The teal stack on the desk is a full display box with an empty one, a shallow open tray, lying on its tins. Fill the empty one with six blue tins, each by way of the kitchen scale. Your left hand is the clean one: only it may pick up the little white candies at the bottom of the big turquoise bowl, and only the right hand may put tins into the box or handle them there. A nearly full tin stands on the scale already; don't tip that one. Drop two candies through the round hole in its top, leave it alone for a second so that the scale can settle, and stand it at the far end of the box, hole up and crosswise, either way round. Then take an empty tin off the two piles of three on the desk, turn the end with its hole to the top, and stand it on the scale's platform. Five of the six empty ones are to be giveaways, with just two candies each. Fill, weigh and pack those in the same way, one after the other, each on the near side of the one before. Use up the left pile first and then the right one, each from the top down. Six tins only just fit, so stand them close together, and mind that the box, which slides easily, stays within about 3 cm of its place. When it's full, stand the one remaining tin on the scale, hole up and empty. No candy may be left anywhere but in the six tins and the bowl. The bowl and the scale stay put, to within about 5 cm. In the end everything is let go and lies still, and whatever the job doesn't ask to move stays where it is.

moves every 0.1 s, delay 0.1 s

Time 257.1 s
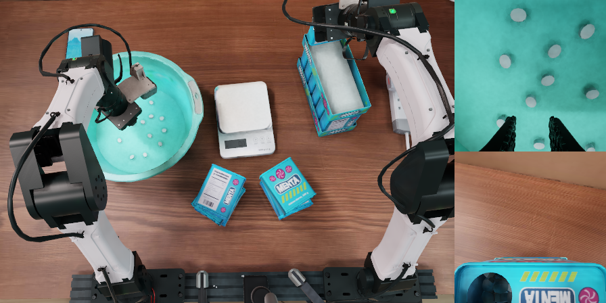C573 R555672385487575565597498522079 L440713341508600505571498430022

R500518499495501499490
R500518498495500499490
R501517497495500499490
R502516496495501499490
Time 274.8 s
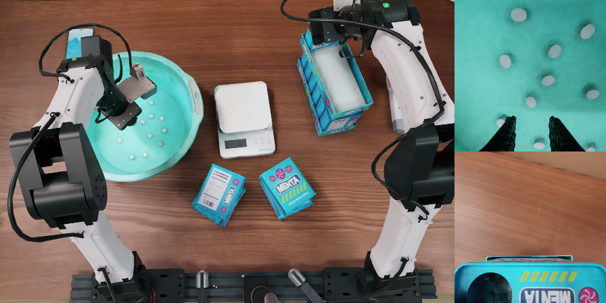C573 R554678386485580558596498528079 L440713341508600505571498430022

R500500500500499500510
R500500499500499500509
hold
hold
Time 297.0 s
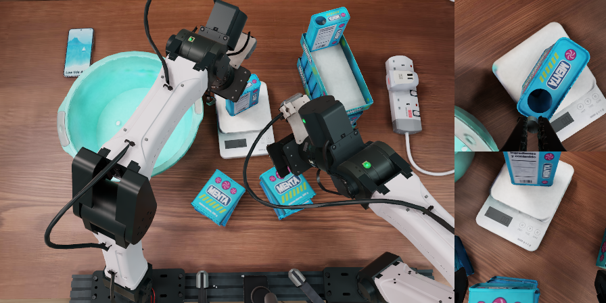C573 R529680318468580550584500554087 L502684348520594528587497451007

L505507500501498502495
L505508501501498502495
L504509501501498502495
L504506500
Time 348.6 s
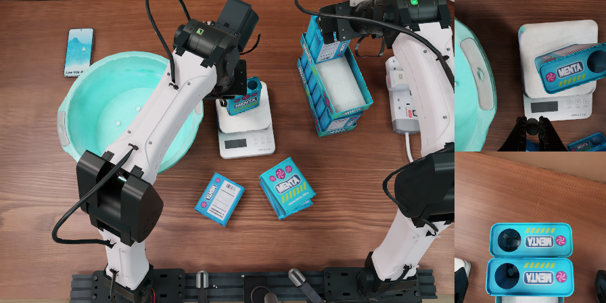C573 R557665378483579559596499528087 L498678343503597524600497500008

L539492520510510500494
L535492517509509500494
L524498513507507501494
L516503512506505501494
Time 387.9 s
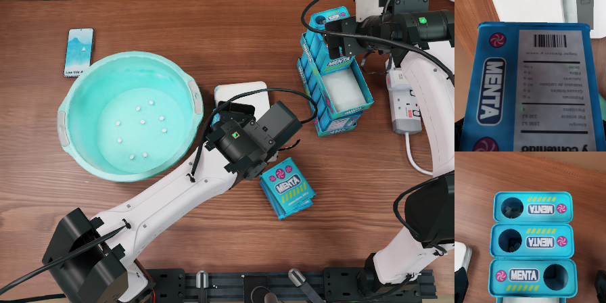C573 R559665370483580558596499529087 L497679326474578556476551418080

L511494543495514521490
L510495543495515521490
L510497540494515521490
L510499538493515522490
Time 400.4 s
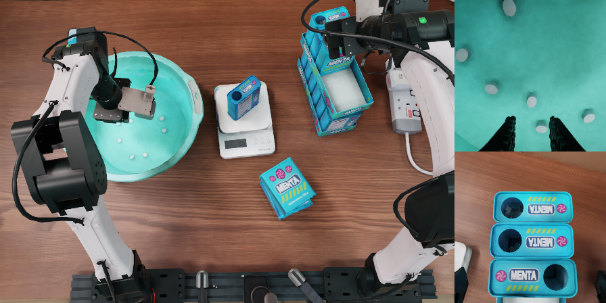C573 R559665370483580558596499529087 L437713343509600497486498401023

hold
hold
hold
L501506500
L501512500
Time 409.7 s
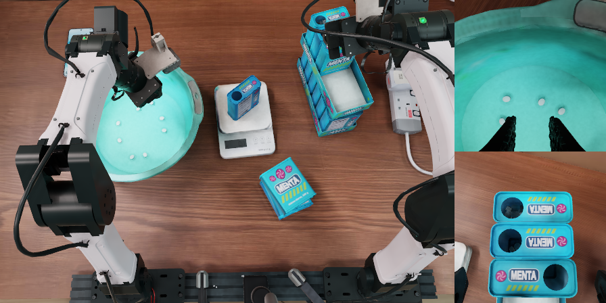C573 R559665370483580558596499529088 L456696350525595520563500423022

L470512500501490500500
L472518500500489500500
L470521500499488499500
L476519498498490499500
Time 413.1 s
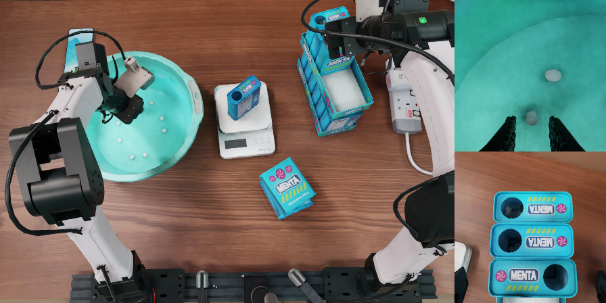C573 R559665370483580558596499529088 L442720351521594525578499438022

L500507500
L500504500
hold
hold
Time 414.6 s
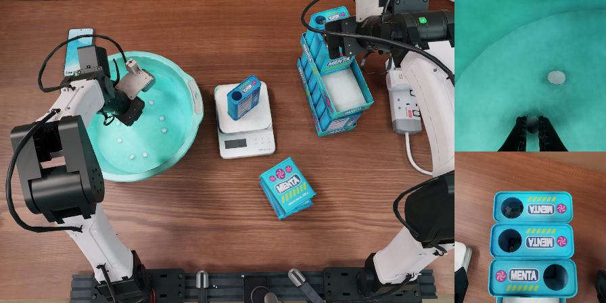C573 R559665370483580558596499529088 L443721350522595523578497438008

L511448508504501501494
L521435512506499502494
L531428511506497503494
L543428510506496503494
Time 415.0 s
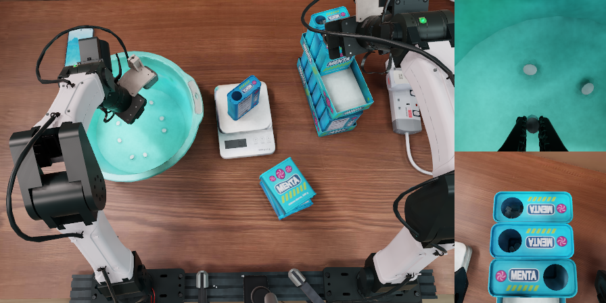C573 R559665370483580558596499529088 L448711348521596519578495438008

L548432508505494502494
L550438505505493502494
L552441504504492502494
L549450503503492502493
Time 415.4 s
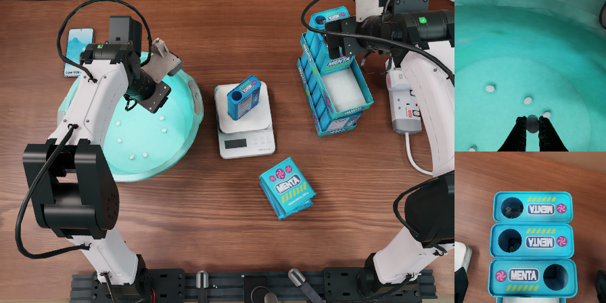C573 R559665370483580558596499529088 L465696346518597516579495439008

L546458504503491502494
L538468504502492502493
L537472503501492502493
L538476502501493502494
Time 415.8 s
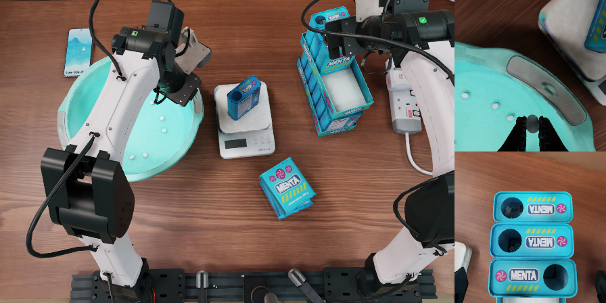C573 R559665370483580558596499529088 L480687345515598516582497443008

L540477501501494501494
L543478501501494501493
L543480502501494501493
L540484501501494501493
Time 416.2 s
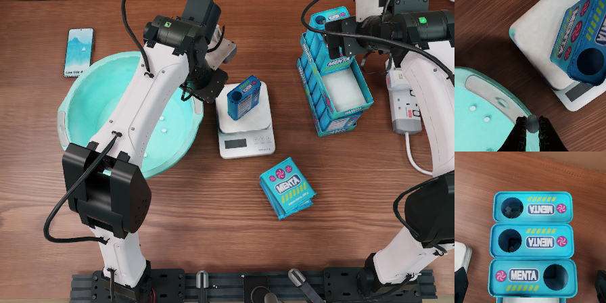C573 R559665370483580558596499529088 L492683344513598513584496445008

L529487501502494501493
L522493504502493501494
L519496505502493501493
L518499505501494501493
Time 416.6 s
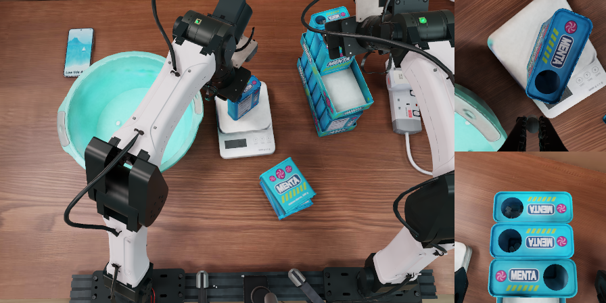C573 R559665370483580558596499529088 L500683344512598513586496450008

L514501504501496501493
L510500504502497501493
L507499505503498500494
L507500505504499500493
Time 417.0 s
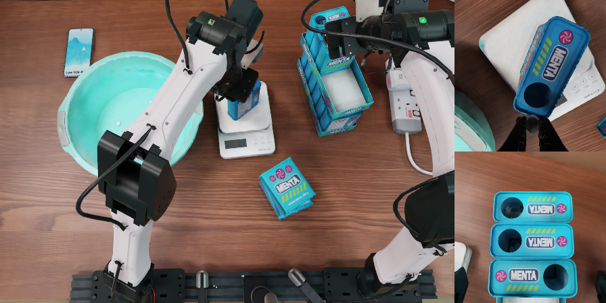C573 R559665370483580558596499529088 L503686344510599512588496453008

L507502503
L506506499
L506505498
L505502498
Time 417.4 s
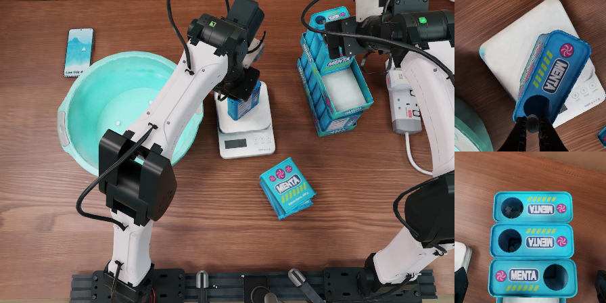C573 R559665370483580558596499529088 L504688346511598514589497454008

L504500499
L504499499
L504498499
L504498499
L504499499
L503498499
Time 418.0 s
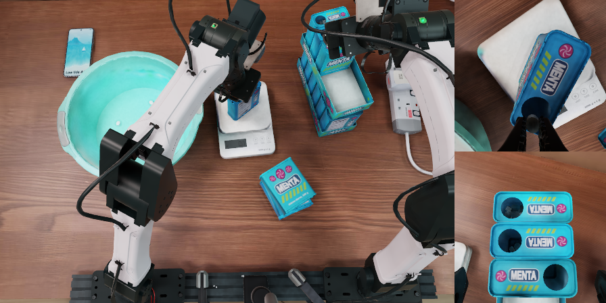C573 R559665370483580558596499529088 L504688345510599514588497453008

L502498500
hold
hold
hold
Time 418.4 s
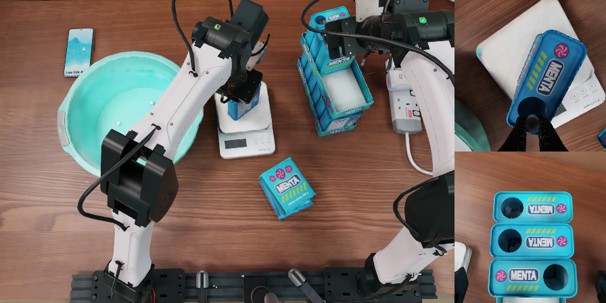C573 R559665370483580558596499529088 L505688345510599514588498453008

hold
hold
hold
hold
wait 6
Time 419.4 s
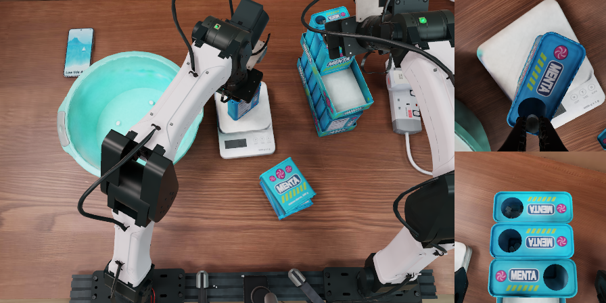C573 R559665370483580558596499529088 L505687345510598515588498453008

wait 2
L500501500499500500515
L500501500499500500515
L500501500500500500512
hold
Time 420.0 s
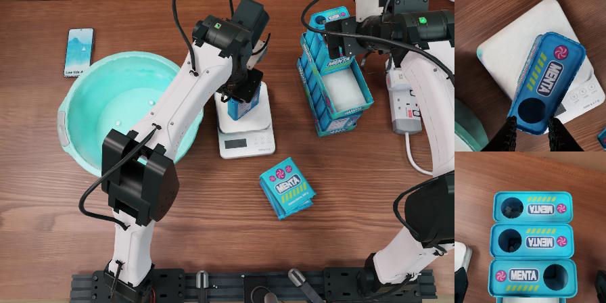C573 R559665370483580558596499529088 L505688345509599514588498453022

hold
hold
hold
hold
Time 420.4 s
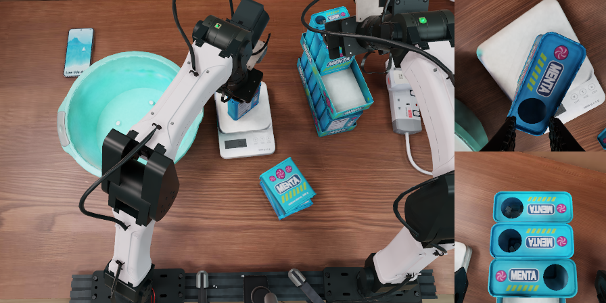C573 R559665370483580558596499529088 L505688345509599514588498453022

L494489502499498498500
L489477504499496496500
L477476501499497497500
L467481498499497498500
L463487492
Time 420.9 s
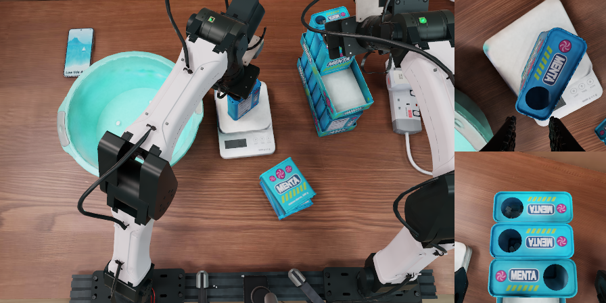C573 R559665370483580558596499529088 L500684346509599512590497456022

R492500495500499499500 L460488492501499498500
R485500490499498499500 L458490495503499498500
R480500487 L459494500503499497500
R472499484498496499500 L457499498502499498500
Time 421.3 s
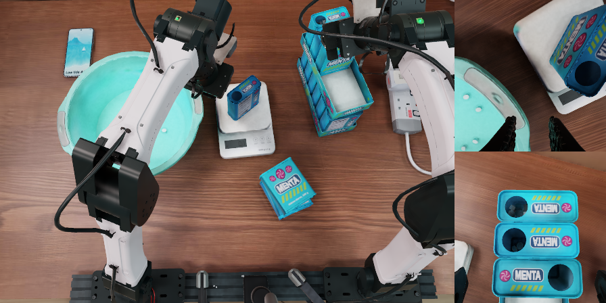C573 R556666369482580557595499531088 L487683345509599513592497460022

R468496481499495499500 L458503495501499499500
R466494480500495500500 L457504492
R463492482502495500500 L457504493501499499500
R462490484503495501500 L457504493
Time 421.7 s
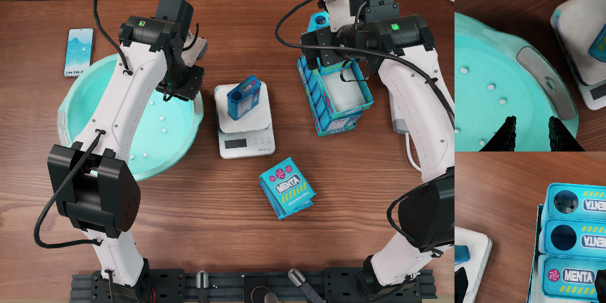C573 R545668364479582553592499538088 L473686345508599513593497464022

R461489487505494501500 L457505493500500499500
R462496487503494501500 L459507492500500499500
R463504486501494500500 L460508493501500499500
R463510485499495499500 L461509493501500499500
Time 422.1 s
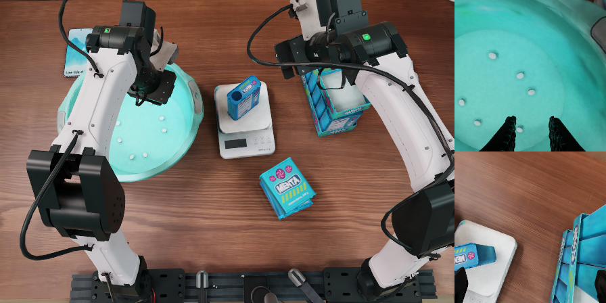C573 R531668361474581552589499546088 L459691344507599513595497467022

R474508489499497499500 L473503494
R475511490499497499500 L474506493501501499500
R474516490499496499500 L472511494500500499500
R467520487499494499500 L465516492499499499500
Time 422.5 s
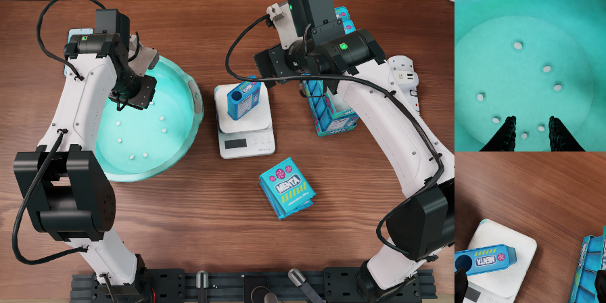C573 R522669358471581552586499551088 L449695343507599512595497469022

R474519489498495499500 L472513493
R476524489497494499500 L474518492498499499500
R477527490497493499500 L475523493497499498500
R474530488497491499500 L473527492497498498500
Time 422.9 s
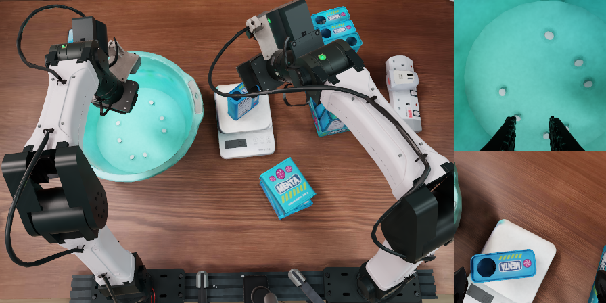C573 R514673355467580550583499556088 L439698343506599514596498473022

R477527489497492499500 L477526492496499498500
R484525491498493499500 L485526491495500499500
R490522494499494500500 L491523494496500500500
R493521494498495499500 L492522493497500500500
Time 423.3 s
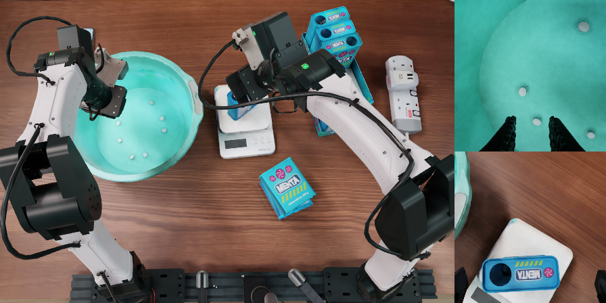C573 R509680353465581548579499561088 L434705343505599512597498475022

R493519493498495499500 L492521492496500501500
R493516495499496499500 L491518492496500501500
R493515494498496499500 L492517493496500501500
R494515495498496499500 L493516493497500501500
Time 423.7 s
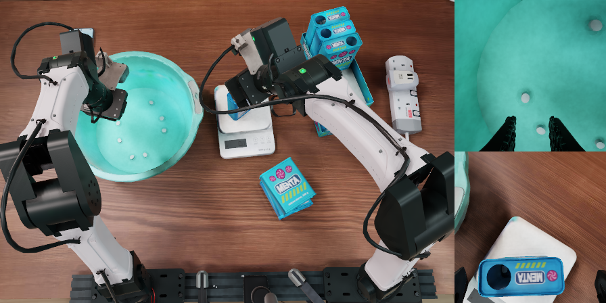C573 R509682353465581547579498562088 L433709343505599511597498475022

R494515495499497500500 L494516493
R494516495499497500500 L494517493497500500500
R495514494498497499500 L495515493497500500500
R494510495498497499500 L495512492497500500500
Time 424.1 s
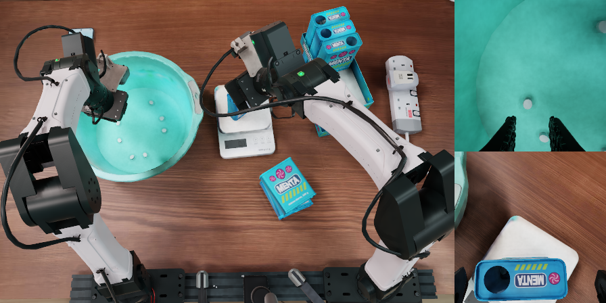C573 R509684353464581547578498562088 L432711343504599512597499475022

R494508495498497500500 L495509492497500500500
R494508495498497500500 L495508493
R494508495499497500500 L495508493
R494508496499497500500 L495508493
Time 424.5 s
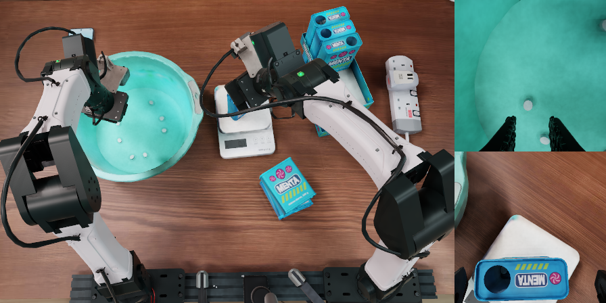C573 R509685353464581547578498562088 L432712343504599511597499475022

R495508496 L496507494
R497505497 L498504497
R499503498 L500502499
hold
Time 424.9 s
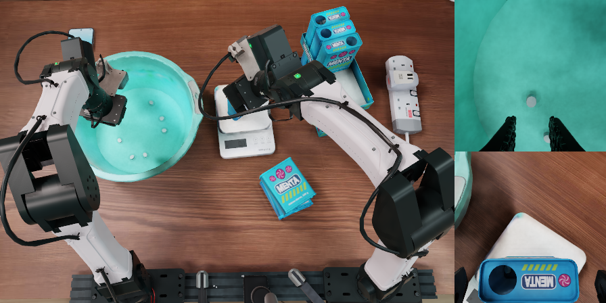C573 R508687352463581545577499564088 L431713341504599509597499475022

hold
hold
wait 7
R499505500
R498512500
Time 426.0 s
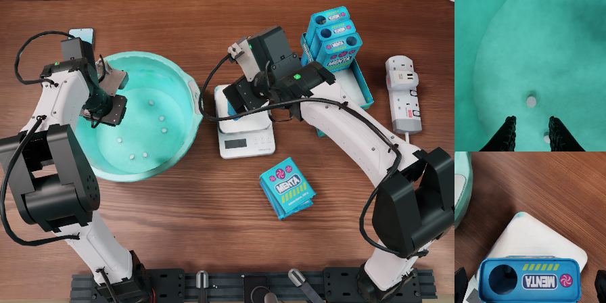C573 R507687352463581546576499564088 L431713341504599509597499475022

R499512499
R500515498
R501515500
R501517499
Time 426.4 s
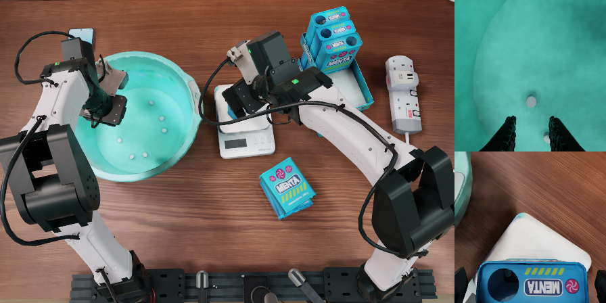C573 R507690352462580546576499565088 L431713341504599509597499475022

R501516500
R501513500
R501512500
R501512500
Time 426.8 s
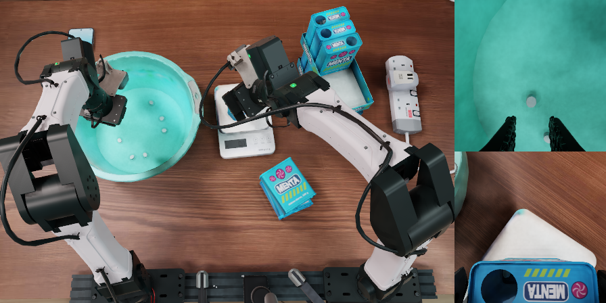C573 R507693352462580546576499565088 L431713341504599509597499475022

R501514500
R501514500
R501511500
R501507500
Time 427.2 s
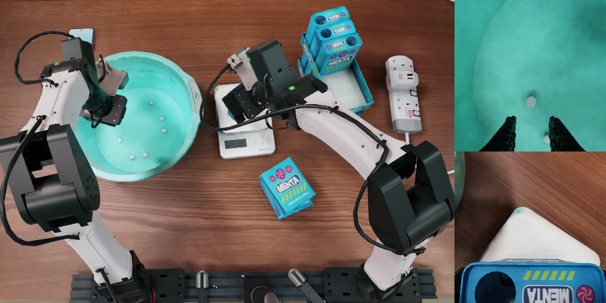C573 R507696352462580546576499565088 L431713341504599509597499475022

R501505500
R501505500
R501504500
R501503500
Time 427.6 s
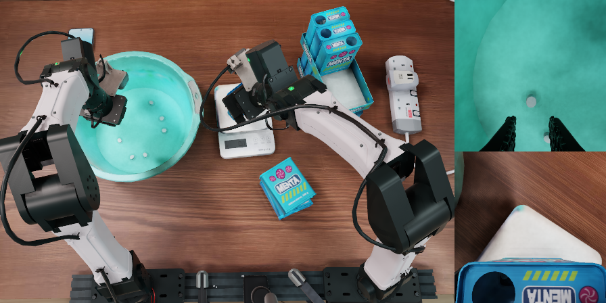C573 R507697352462581545576499565088 L431713341504599509597499475022

hold
hold
hold
R501501500500501499460
R501501500500501499460
